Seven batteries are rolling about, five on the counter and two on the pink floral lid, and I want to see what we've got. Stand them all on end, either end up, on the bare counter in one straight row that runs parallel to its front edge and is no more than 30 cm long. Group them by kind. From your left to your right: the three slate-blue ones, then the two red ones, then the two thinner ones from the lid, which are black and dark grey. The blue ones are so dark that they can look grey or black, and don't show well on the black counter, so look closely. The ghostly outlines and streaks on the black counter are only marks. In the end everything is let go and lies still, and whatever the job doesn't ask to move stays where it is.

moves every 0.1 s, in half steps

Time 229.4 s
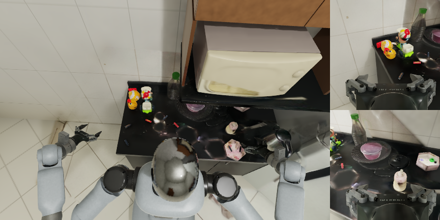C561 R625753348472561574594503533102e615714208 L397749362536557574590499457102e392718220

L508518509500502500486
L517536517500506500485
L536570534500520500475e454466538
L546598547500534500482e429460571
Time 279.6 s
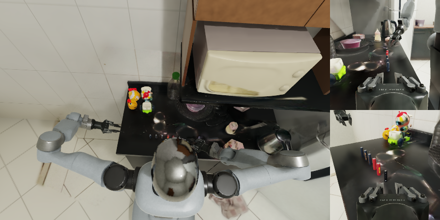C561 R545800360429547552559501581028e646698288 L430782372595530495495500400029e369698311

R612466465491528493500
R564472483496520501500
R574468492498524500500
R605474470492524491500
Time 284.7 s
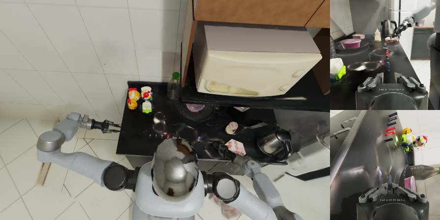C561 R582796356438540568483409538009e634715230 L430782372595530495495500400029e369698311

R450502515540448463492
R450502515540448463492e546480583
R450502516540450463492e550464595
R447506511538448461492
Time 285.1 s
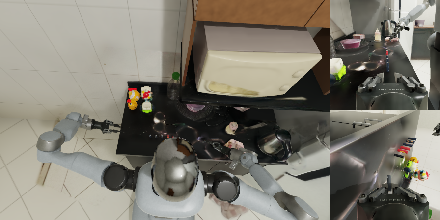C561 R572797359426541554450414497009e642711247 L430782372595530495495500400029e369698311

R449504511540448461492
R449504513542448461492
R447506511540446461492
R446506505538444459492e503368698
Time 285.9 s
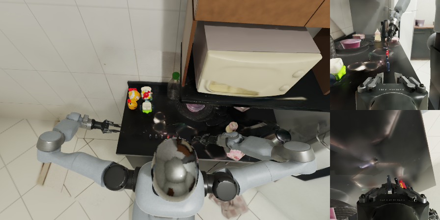C561 R552801364427564526451478416009e643683300 L430782372595530495495500400029e369698311

R435514509535454468492
R428520508528460473492
R444522503514476486492
R462522500504492497492
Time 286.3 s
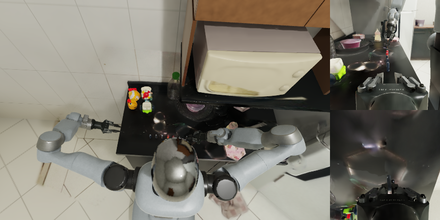C561 R541804367433571522469500405009e635679317 L430782372595530495495500400029e369698311

R484522499
R492516499
R498506500500500500520
R500500500500500498520
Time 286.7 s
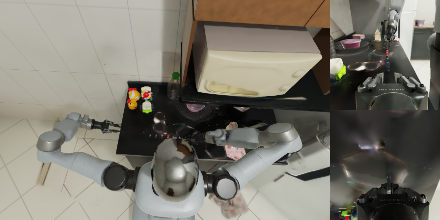C561 R539807367433571522469500405018e634681320 L430782372595530495495500400029e369698311

R500498500500500500516
R498498500500498500505e503504495
hold
hold
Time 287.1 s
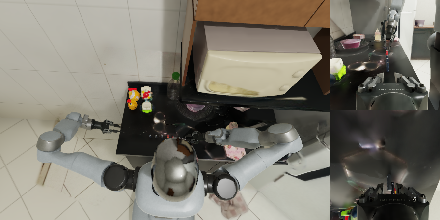C561 R539807367433571522470500405028e635681319 L430782372595530495495500400029e369698311

hold
hold
R511482494
R525464490
R539428489
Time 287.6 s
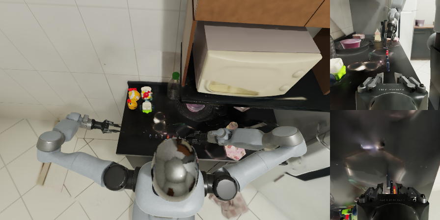C561 R543802365433571521470499405028e637678312 L430782372595530495495500400029e369698311

R548404486
R536416494
R522440498
R510470498e511504458
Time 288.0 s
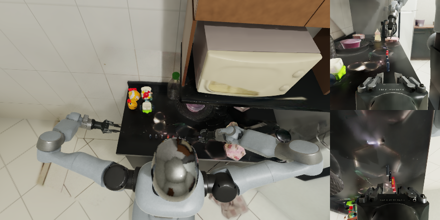C561 R550788363433571521470500405028e642673295 L430782372595530495495500400029e369698311

R500488502e507508483
R496496501
hold
hold
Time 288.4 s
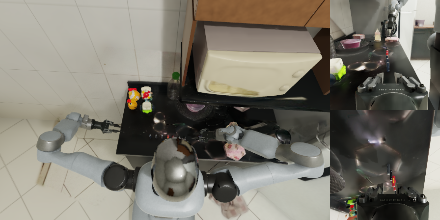C561 R550787363433571522469500405028e643674293 L430782372595530495495500400029e369698311

hold
hold
hold
hold
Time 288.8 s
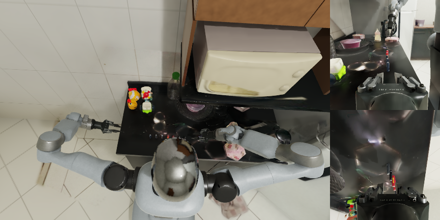C561 R550787363433571521470500405028e643674293 L430782372595530495495500400029e369698311

hold
hold
hold
hold
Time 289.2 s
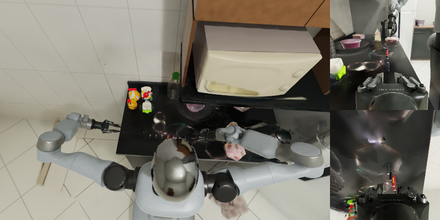C561 R550787363433571521470500405028e643674293 L430782372595530495495500400029e369698311

hold
hold
hold
hold
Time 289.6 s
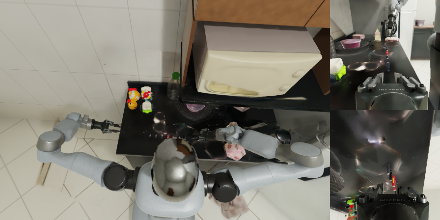C561 R550787363433571521470500405028e643674293 L430782372595530495495500400029e369698311

done
